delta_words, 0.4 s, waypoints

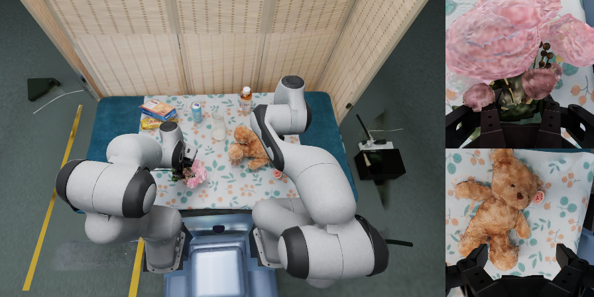R 204 893 540, 0 100 2, 5 2 -100, 85. L -207 1112 474, 3 99 -15, -24 -14 -96, 42. Camera 1200, -1 88 48, 100 1 0

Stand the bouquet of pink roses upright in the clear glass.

L right 35 up 169 away 48 tipaway 2 ccw 8 tipright 27 close 40
